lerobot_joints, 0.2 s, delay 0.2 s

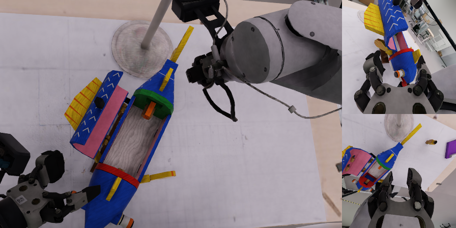R joints -14 -62 0 -100 -17 55 68, 397 -51 227, 23 6 -97, 34 -94 2, 40. L joints 98 -39 -46 -88 39 -36 25, 237 157 151, 51 -84 -21, -59 -51 62, 89. Camera 147 199 852, 26 -28 -92, -8 -96 27
{"right_j1.pos": -14.0, "right_j2.pos": -61.8, "right_j3.pos": -0.2, "right_j4.pos": -100.3, "right_j5.pos": -16.6, "right_j6.pos": 54.7, "right_j7.pos": 68.3, "right_grip.pos": 33, "left_j1.pos": 98.1, "left_j2.pos": -38.6, "left_j3.pos": -46.3, "left_j4.pos": -87.6, "left_j5.pos": 39.4, "left_j6.pos": -36.4, "left_j7.pos": 24.7, "left_grip.pos": 74}

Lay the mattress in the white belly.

{"right_j1.pos": -20.9, "right_j2.pos": -55.2, "right_j3.pos": 6.3, "right_j4.pos": -99.8, "right_j5.pos": -19.6, "right_j6.pos": 57.3, "right_j7.pos": 66.9, "right_grip.pos": 34, "left_j1.pos": 98.1, "left_j2.pos": -38.7, "left_j3.pos": -46.2, "left_j4.pos": -87.5, "left_j5.pos": 39.4, "left_j6.pos": -36.5, "left_j7.pos": 24.7, "left_grip.pos": 74}
